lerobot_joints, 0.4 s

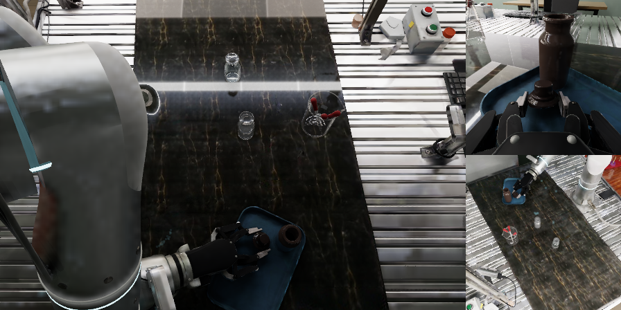R joints -38 -50 -31 120 99 2 -161, 432 -238 18, 87 34 -36, 36 -93 0, 44. Camera 374 -344 837, -1 37 -93, 100 0 -1
{"j1.pos": -37.8, "j2.pos": -49.7, "j3.pos": -30.9, "j4.pos": 120.0, "j5.pos": 99.3, "j6.pos": 1.6, "j7.pos": -161.4, "grip.pos": 45}

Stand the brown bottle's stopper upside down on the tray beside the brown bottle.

{"j1.pos": -38.1, "j2.pos": -49.9, "j3.pos": -30.8, "j4.pos": 120.0, "j5.pos": 99.3, "j6.pos": 1.1, "j7.pos": -161.8, "grip.pos": 59}
